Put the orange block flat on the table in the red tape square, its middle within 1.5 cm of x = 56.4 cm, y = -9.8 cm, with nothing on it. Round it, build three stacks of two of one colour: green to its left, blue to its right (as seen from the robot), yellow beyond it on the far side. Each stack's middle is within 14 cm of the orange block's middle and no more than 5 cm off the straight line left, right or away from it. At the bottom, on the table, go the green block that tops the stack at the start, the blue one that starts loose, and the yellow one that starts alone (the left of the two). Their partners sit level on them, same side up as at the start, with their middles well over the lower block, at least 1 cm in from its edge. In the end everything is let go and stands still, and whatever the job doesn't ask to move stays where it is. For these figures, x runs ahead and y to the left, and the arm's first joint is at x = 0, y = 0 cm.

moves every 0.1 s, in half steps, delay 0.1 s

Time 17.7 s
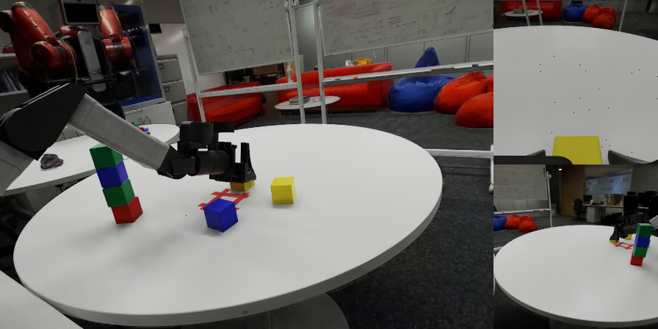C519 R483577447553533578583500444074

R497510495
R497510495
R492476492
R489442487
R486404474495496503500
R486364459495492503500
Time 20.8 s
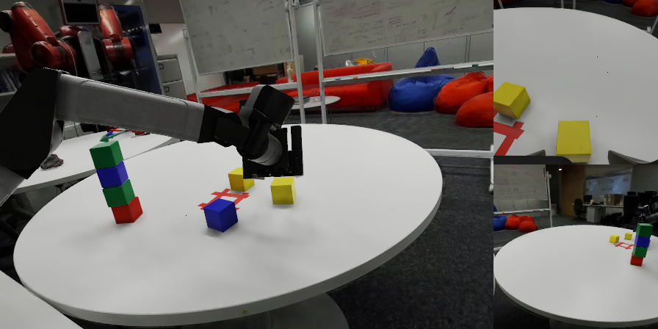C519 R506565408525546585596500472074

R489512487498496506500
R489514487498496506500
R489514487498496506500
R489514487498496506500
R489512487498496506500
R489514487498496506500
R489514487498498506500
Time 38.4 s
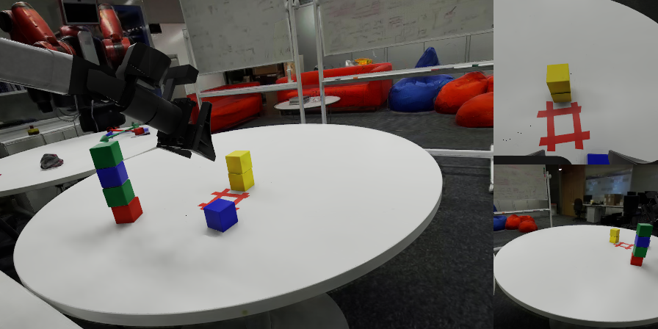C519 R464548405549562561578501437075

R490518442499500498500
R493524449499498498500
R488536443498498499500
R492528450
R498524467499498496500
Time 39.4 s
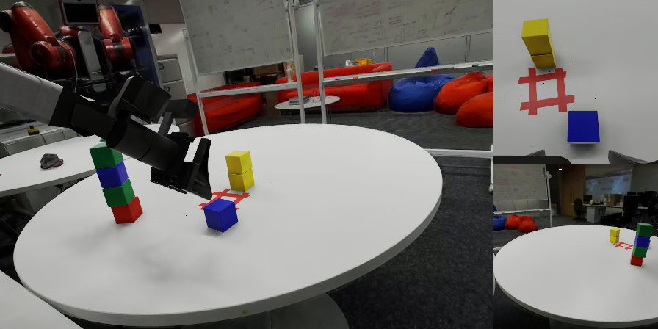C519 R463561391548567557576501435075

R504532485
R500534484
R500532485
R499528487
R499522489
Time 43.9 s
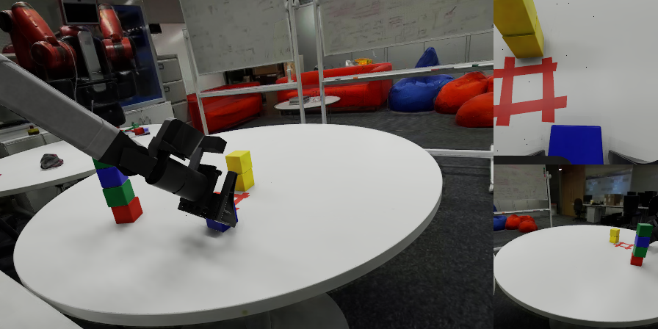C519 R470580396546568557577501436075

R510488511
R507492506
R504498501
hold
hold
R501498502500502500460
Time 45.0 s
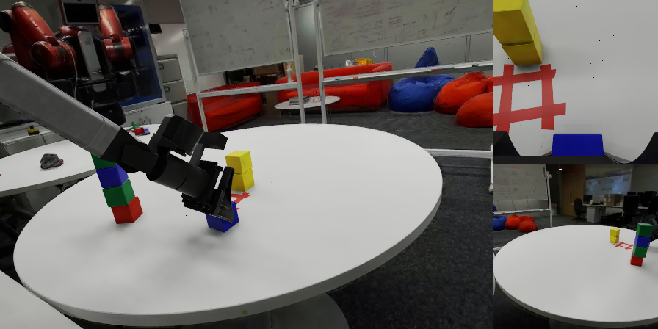C519 R471579397548567556576501435048

R503484503
R507470506
R512448509
R514434510
R509446506
R498464501
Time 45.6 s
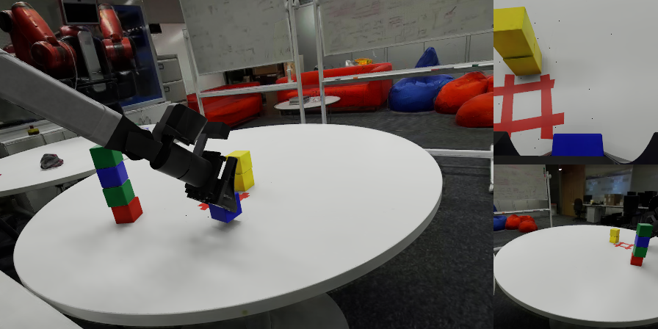C519 R475573399548567557576500435048

R491480496
R489482495
R493480496
R496476499
R496476499
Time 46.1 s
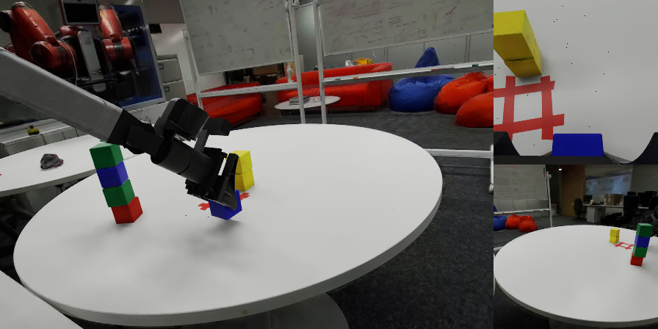C519 R474573399547568556576501435048

R496476499
R498476499
R498474499
R498474499
R498476499
R498474499
R498474499
R498474499
R498474501
R498474499
R498474501
R499474502
R499474502
R499474502
R499474502
R499474502
R499474502
R499474502
R499480502
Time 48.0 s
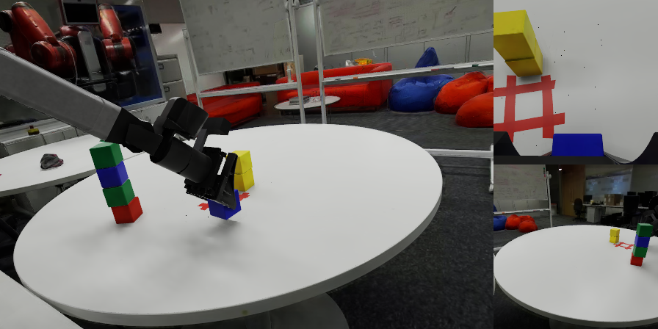C519 R474571399547568556576501435048

R500490500
hold
R523508514500494500490
R548512531500490500490
R550514532500490500490
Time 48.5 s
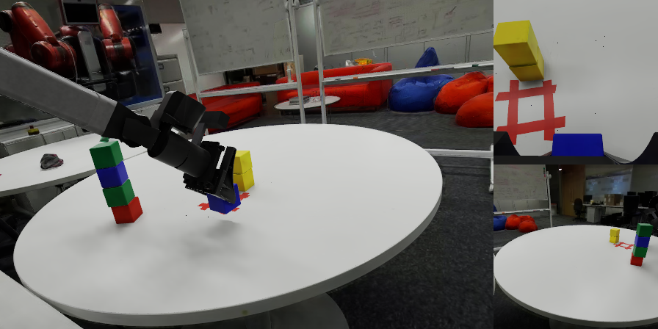C519 R477568401548566557576500435048

R549540534497486503490
R534562528494486509490
R537570526493484511490
R530566520494486509490
R514554508494488509490
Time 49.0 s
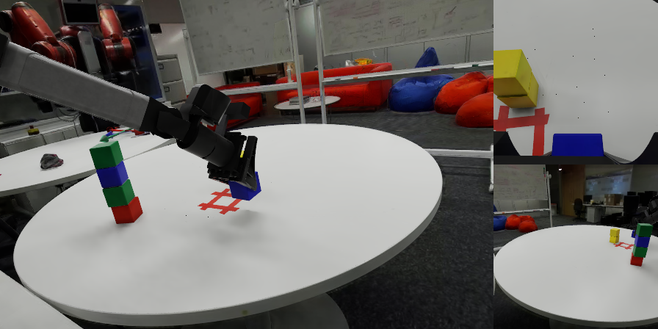C519 R487570409546565561580500440048

R511548505494492507490
R513548505497494505490
R515552506497494505490
R511558505496494507490
R509556504496494507490
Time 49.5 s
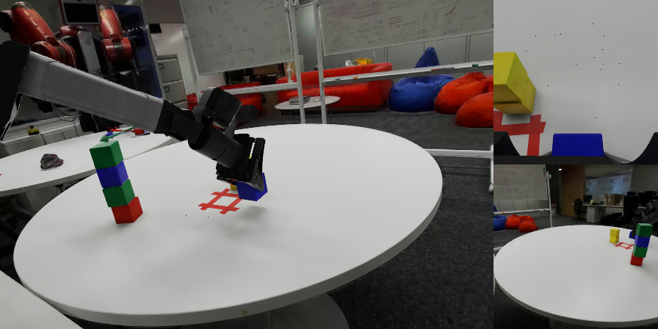C519 R490572411545565561581500442048

R510554503497494505490
R510550503497494505490
R510550503497496505490
R508546502497496505490
R502544499497496505490
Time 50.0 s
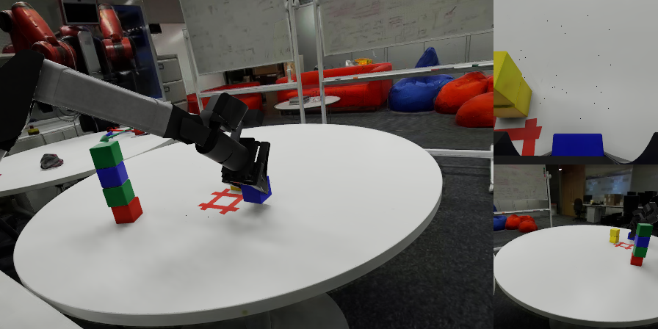C519 R492574413544565562581500442048

R499542496497496505490
R499542496497496505490
R499542496497496505490
R499542496497496505490
R499542496497496505490
R499542496497496505490
R497538495497496505490
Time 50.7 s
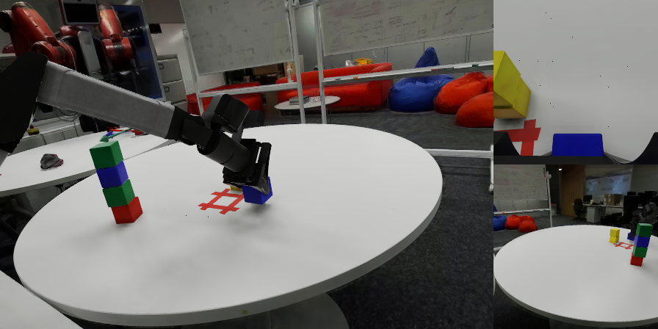C519 R492576413543566562582500443048

R499524496
R503506497
R503500497
hold
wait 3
R502500499500500500528
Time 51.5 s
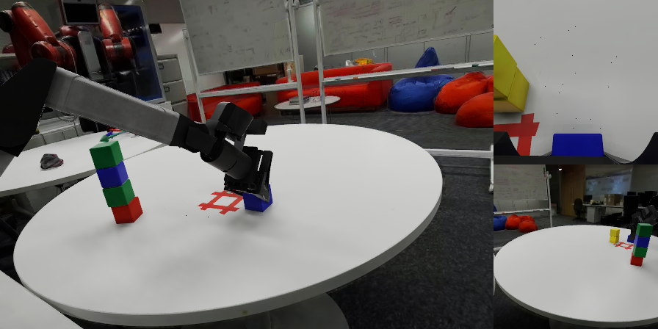C519 R492579413541567562583501444048

R502502499500500500528
R500502500500500500527
R498504499498500501508
R496506499
R496506499
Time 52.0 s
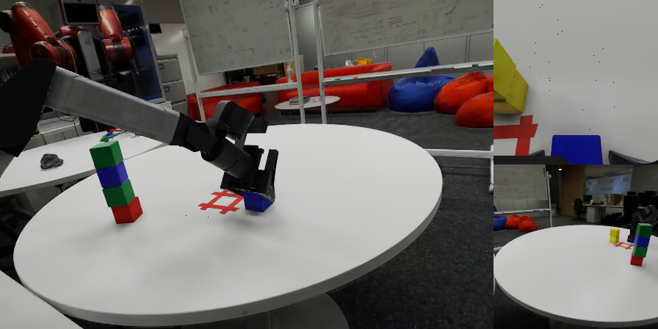C519 R493578413542566562583500444075

R495510497
R490474489
R487434480
R471394461498496501500
R458354448501490498500
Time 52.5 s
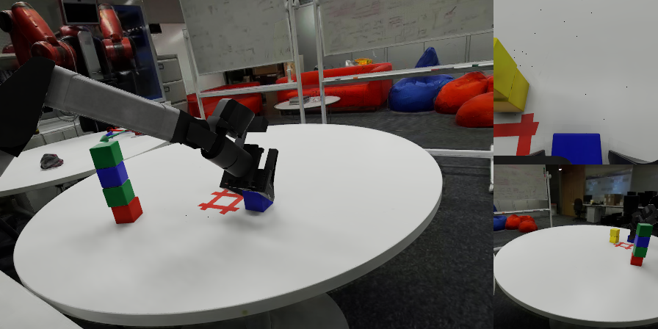C519 R491576411539569561583502444075

R465366460503492495500
R439378457503486497500
R406410455499480502500
R382448453494476509500
R383456459494476509500
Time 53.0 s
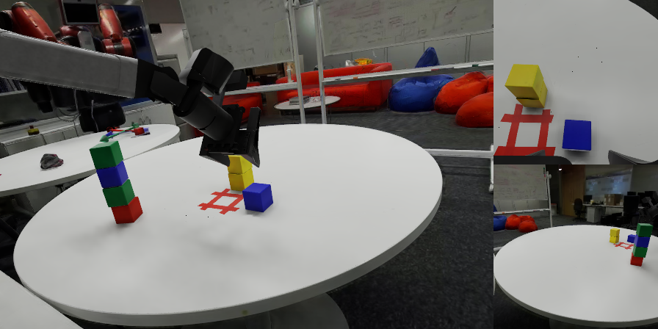C519 R482552403537566566587500451075

R395454466497478503500
R420466475499482504500
R415470478499482504500
R410472479498482501500
R395472475497480503500
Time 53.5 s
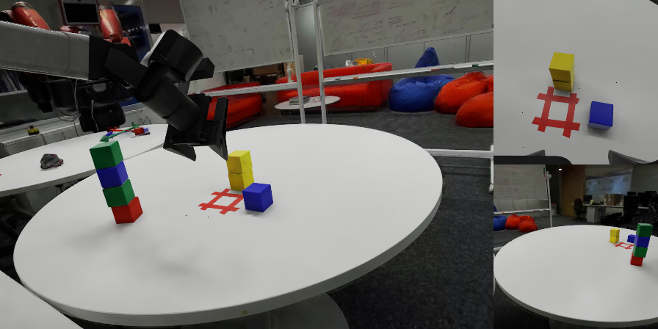C519 R468545398529566569592501461075

R412472479498484501500
R411468485500482500500
R405474485499482502500
R392478480497480503500
R408482482497482503500
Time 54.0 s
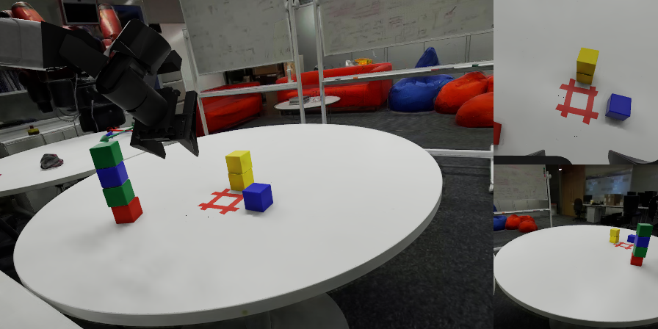C519 R454539394522566572595500470075

R408478486499482502500
R404482487499482504500
R390484486497480505500
R406486488497484503500
R407484492497484503500
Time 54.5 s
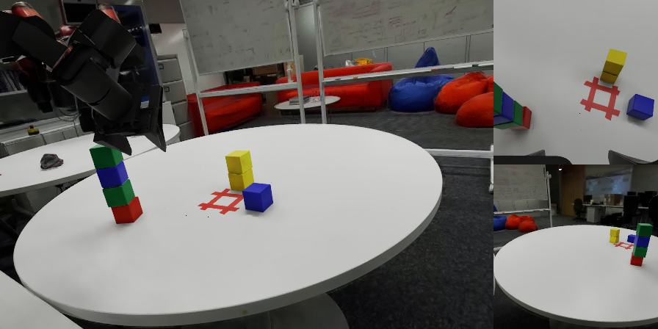C519 R441534393515566574598500480075

R406486496497484503500
R395486499497482505500
R410490497497486505500
R416494507497488505500
R417498518495488505500
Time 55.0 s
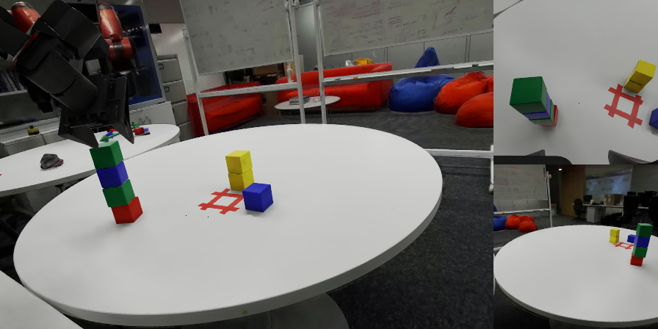C519 R426529395507565576600499492075

R412502527495488505500
R429504517495494505500
R453506515495500503500
R469510517495504503500
R476514521496504501500
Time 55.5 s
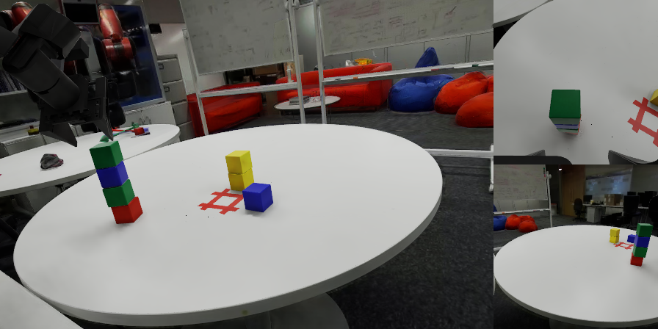C519 R413528401498566575600501502075

R481514524
R488514524498504501500
R495514519
R495512517498504499500
R494506517
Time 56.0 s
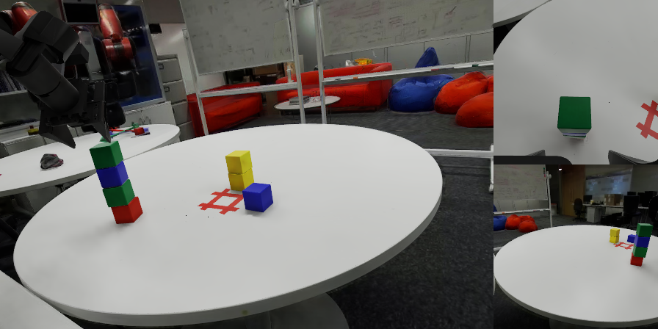C519 R409529406496567574600502504075

R493504519
R493502519501502498500
R496502514
R502500509
R503496505
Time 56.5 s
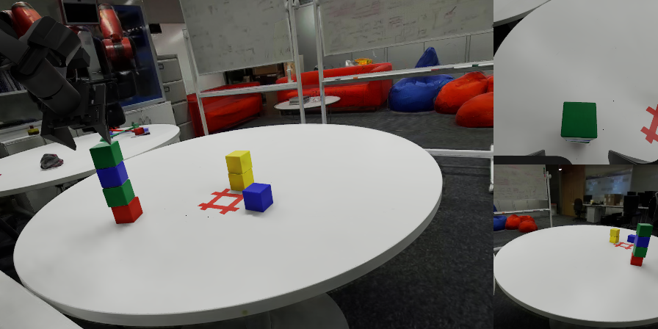C519 R408531408495567574600502506075

R501496504
R501496504
R501496504
R501496502
R501498502
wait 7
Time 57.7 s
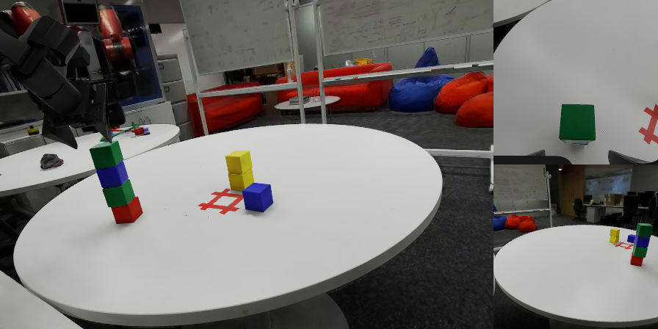C519 R408530409497567575600501504075

hold
R499514512
R501526527500502500500
R500540539
R502552540
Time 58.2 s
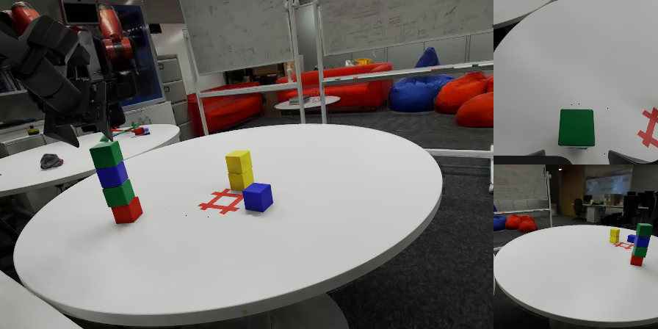C519 R408530411498565576600499503075

R504552534
R505540528
R504530524
R503526519
R500528515
